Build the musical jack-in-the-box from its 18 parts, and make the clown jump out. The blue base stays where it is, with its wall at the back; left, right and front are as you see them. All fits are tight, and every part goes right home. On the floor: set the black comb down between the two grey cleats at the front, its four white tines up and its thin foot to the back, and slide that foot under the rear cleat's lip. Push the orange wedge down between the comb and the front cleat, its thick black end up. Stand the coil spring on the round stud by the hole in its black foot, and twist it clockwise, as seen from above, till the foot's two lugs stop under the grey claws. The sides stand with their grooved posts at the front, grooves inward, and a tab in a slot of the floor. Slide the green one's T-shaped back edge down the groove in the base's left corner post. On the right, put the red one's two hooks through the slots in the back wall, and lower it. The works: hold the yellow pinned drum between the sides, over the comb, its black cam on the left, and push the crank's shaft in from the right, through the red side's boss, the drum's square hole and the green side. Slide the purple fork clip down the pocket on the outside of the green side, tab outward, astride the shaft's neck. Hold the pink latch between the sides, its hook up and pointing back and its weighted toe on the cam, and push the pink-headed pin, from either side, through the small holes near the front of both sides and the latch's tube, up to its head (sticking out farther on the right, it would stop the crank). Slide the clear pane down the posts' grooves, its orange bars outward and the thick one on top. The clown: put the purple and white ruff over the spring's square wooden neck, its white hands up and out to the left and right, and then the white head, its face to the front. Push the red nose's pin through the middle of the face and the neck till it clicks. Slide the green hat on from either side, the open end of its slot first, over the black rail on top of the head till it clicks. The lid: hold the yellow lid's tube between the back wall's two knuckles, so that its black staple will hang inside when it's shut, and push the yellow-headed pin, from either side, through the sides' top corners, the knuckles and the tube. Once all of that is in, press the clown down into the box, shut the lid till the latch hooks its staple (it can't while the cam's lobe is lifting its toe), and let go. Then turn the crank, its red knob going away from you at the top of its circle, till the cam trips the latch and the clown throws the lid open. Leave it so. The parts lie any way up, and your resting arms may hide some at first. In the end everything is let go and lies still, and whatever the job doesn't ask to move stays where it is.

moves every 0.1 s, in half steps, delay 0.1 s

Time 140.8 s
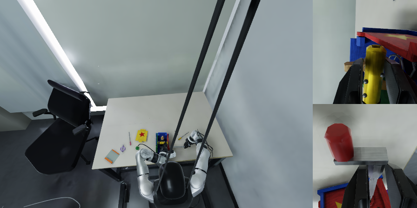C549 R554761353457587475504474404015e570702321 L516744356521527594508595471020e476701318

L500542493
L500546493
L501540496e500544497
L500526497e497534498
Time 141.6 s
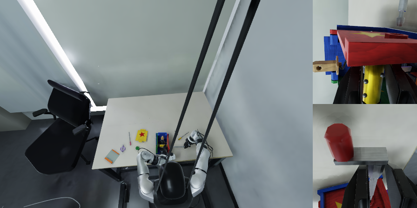C549 R554761353457587475504474404015e570702321 L516755355520528594508595470020e476710317

L500514497
L500512497
L500514497e495520496
L500514497e494522495
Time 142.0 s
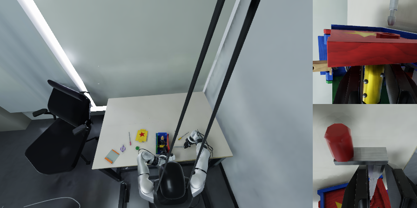C549 R554761353457587475504474404015e570702321 L516757354520528594508595470020e476713317

L498512499
L498506503
L499506502
L498504499
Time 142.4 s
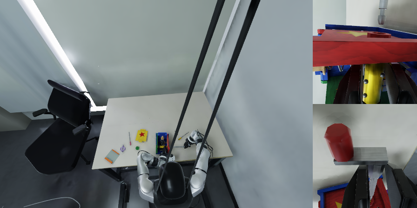C549 R554761353457587475504474404015e570702321 L516759354520528594508595470020e476715316

L500504497
L500504497
L500504497
L500504497
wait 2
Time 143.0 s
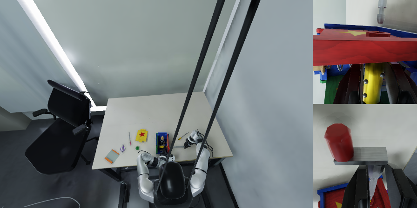C549 R554761353457587475504474404015e570702321 L516760354520528594508595470020e475716316

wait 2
R494500501 L502500501
R492500501 L502500504
R490500500500502500490
R490500500 L500498503
R488500499
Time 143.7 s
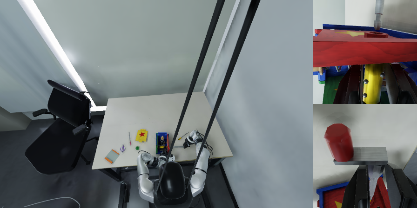C549 R553760353457587474504474404015e569702321 L516760354521528594508595470020e476716316

R487500501
R487502501
R486502499
R486502499e489488505 Le494510495
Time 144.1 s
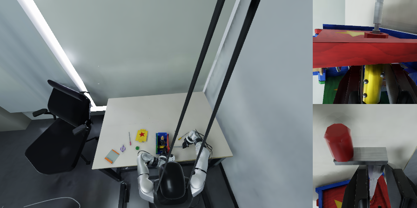C549 R551760353457587475503474404015e569700321 L516760354521528594508595470020e476716316

R487500501e489490505 Le494512495
R490500500
R491502499
R488500499
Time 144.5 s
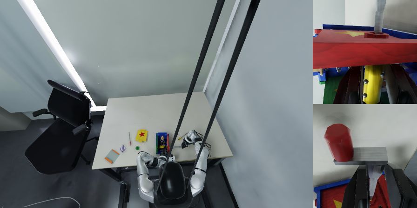C549 R549760353458587475504474404015e567699322 L516760354520528594507595470020e475717316

R488500499
R490500500
R493502500
R496500499
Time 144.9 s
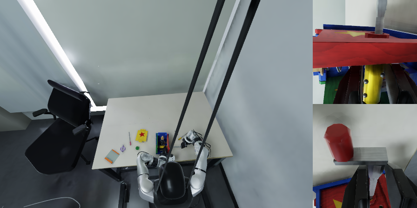C549 R548761353458587475503474404015e567699322 L516760354520528594507595470020e475717316

R496500499
R496500499
R496500499
hold
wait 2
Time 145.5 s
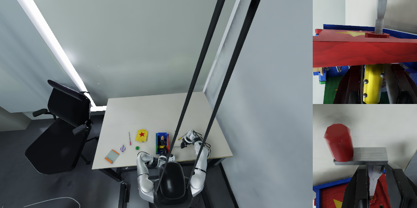C549 R548761353458587475503474403015e567699322 L516760354520528594507595470020e475717316

hold
R494500501500502500508 L500498500500500500508
R488498499
R486498499
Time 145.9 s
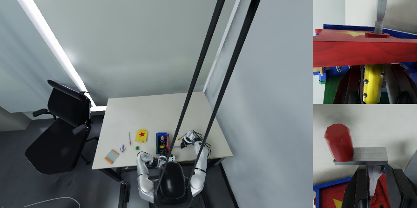C549 R547760353457587475503474403015e567699322 L516760354520528594507595470020e475717316

R486498499
R487500501
R487500501
R490500500
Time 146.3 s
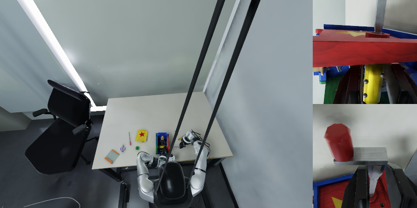C549 R545760353458587475502474403015e566698322 L516760354521528594507595470020e475717316

R490498500
R489498502
R489500502 Le495510496
R487500501 Le494512495
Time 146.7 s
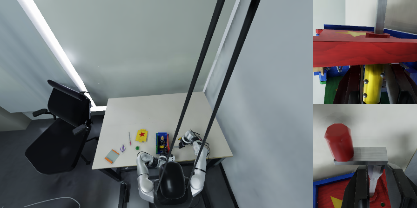C549 R543760352458587475502474404015e565697322 L516760354520528594507595470020e475717316

R486498502
R484498501
R484498501
R484498501
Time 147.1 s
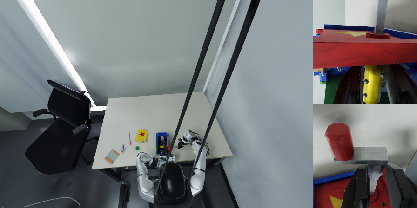C549 R541761352458587475502474404015e564697323 L516760354520528594507595470020e474718315

R484498501
R484498501
R484498501
R487498501
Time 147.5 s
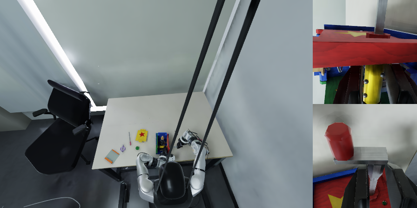C549 R539761352458587475502474404015e563697323 L516760354520528594507595470020e474718315

R489498502
R492498501
R493498503
R494498501
